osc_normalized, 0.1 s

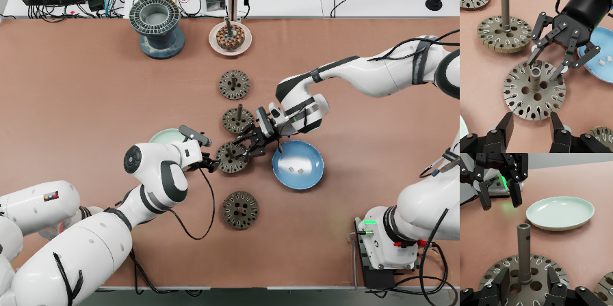R 282 -8 66, -29 84 -46, 96 27 -11, 50. L 218 84 127, 29 -50 -81, -58 -77 27, 48. Camera -93 25 1043, 34 0 -94, 0 -100 0

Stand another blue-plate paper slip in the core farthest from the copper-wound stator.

[-0.004, -0.045, 0.019, 0.058, -0.023, 0.091, -0.13, -0.047, -0.006, 0.011, -0.020, -0.023, -0.109, -0.12]
